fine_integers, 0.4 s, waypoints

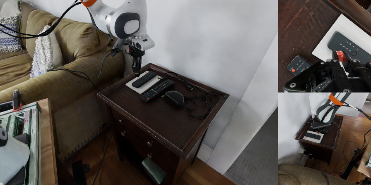R 549 244 91, -1 2 -100, 57 82 1, 14. Camera 274 -357 522, 32 69 -64, 89 -45 -3
54896,24442,9122,-9380,-29854,-203,1432

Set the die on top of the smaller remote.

60400,27564,6508,-9271,-29980,-64,6
